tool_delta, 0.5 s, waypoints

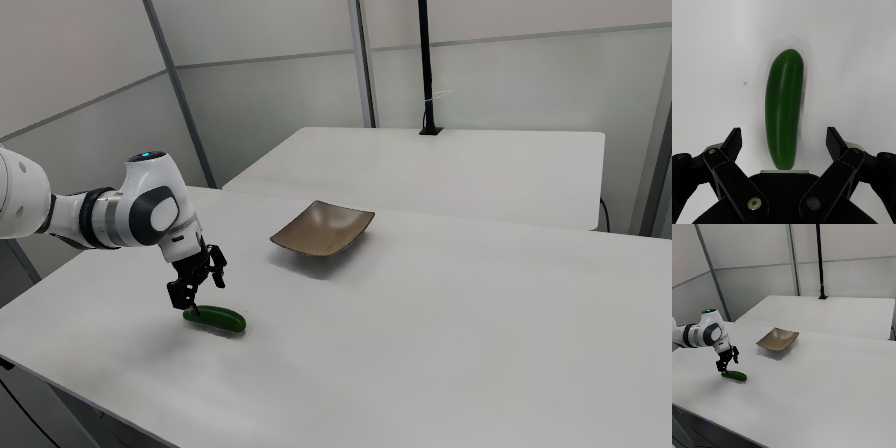R -394 605 718, -2 100 0, -39 -1 -92, 89. Camera 677, -10 53 84, 98 18 0

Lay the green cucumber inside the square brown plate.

R497500514501501501500
